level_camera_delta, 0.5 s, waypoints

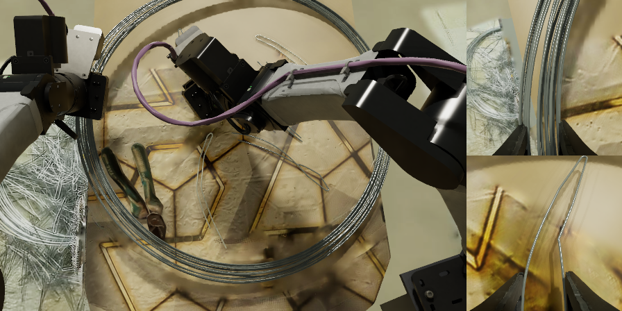R -115 823 414, -42 74 52, 77 -1 64, 27. L -294 782 388, -2 88 47, 98 11 -17, 19. Camera 852, -7 94 33, 100 8 0

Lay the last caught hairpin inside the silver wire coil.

R506523492499501500519 L500500500500500500494
